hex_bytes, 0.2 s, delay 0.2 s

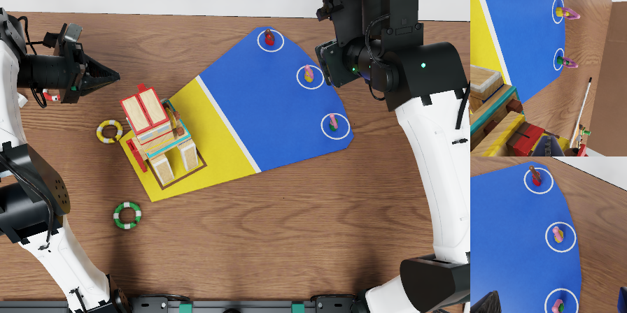R 193 571 417, -12 74 66, 90 -19 39, 61. L -209 654 408, 83 50 26, 48 -87 14, 0. Camera 893, 3 93 36, 100 -3 0

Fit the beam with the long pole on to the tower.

62AA607F675F723837691800800800800800800FFF
